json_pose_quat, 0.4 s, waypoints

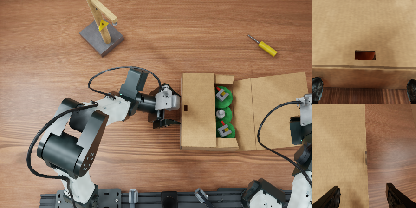R 218 -394 153, 62 -36 -70, -4 -90 43, 50. L 282 -29 48, -5 -86 -51, -100 5 1, 80. Camera 20 2 890, 32 4 -95, -1 -100 -5
{"right": {"position": [0.218, -0.394, 0.153], "rotation": [0.216, 0.919, 0.055, 0.325], "gripper": 0.050}, "left": {"position": [0.282, -0.029, 0.048], "rotation": [0.362, 0.600, -0.628, 0.339], "gripper": 0.080}}

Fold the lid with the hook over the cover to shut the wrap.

{"right": {"position": [0.209, -0.463, 0.159], "rotation": [0.066, 0.898, 0.131, 0.416]}}
